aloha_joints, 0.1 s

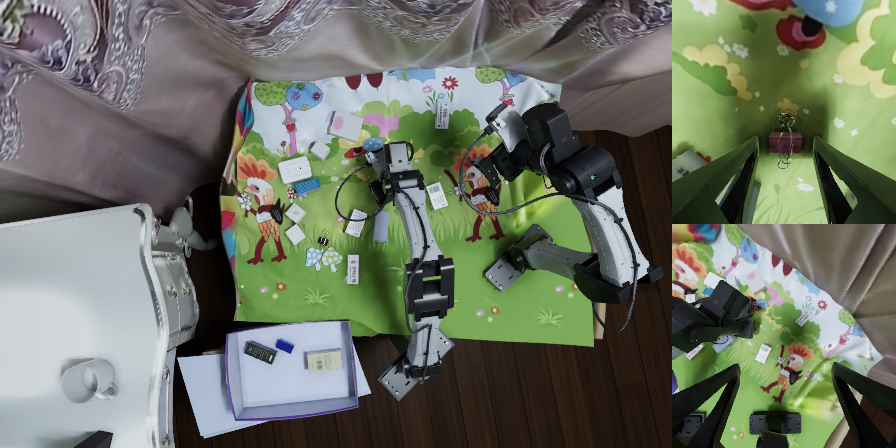R joints -12 76 98 -83 -6 -10, 276 -239 327, 50 -1 -86, -1 -100 0, 98. L joints -37 132 102 -52 -4 -22, 383 -81 17, 15 -3 -99, -26 -96 -1, 59. Camera 335 159 1288, 6 -6 -100, -70 -71 0
[-0.640, 2.306, 1.783, -0.911, -0.064, -0.377, 0.60, -0.213, 1.323, 1.716, -1.444, -0.102, -0.177, 1.00]

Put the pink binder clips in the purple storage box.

[-0.634, 2.306, 1.784, -0.911, -0.054, -0.356, 0.60, -0.213, 1.323, 1.716, -1.444, -0.102, -0.177, 1.00]
